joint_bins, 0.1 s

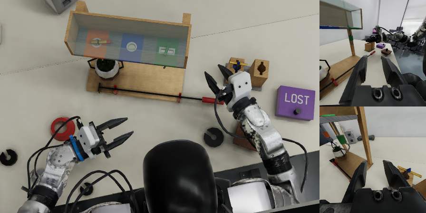R joints -8 -38 -4 -26 49 27 4, 330 -151 119, 90 38 -21, 37 -93 -9, 35. L joints -4 75 -25 -15 -63 -29 -45, 214 89 149, 31 -95 0, -95 -31 1, 29. Camera -5 42 1085, 27 -4 -96, -16 -99 0

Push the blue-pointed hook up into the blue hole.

130 133 129 121 127 134 109 114 128 128 128 128 128 128 128 94
